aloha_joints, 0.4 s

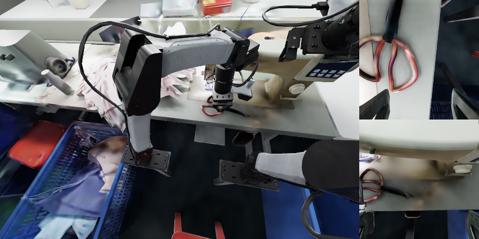R joints -13 77 99 -84 -5 -12, 273 -256 311, 48 -2 -88, 0 -100 2, 98. L joints -48 109 93 -70 4 38, 242 -78 118, 0 -11 -99, -100 -6 1, 65. Camera -87 2 556, 46 15 -87, 17 -98 -7
[-0.836, 1.896, 1.619, -1.217, 0.073, 0.666, 0.66, -0.219, 1.340, 1.731, -1.469, -0.089, -0.202, 1.00]

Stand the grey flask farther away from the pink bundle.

[-0.820, 1.870, 1.605, -1.217, 0.069, 0.662, 0.67, -0.219, 1.340, 1.731, -1.469, -0.089, -0.202, 1.00]
